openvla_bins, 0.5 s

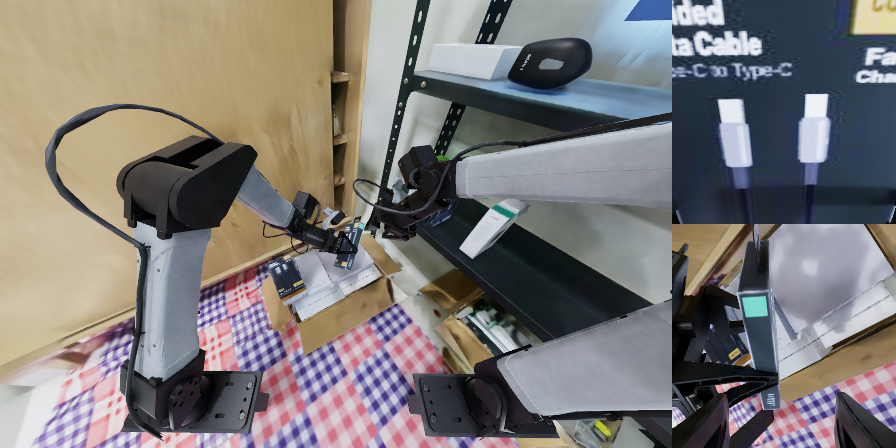R 109 17 505, -43 38 82, 88 39 28, 54. L 32 79 590, 86 39 34, 40 -9 -91, 89. Camera 863, 0 -70 -72

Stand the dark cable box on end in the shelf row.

127 129 129 127 128 128 144 128 128 128 128 129 128 171
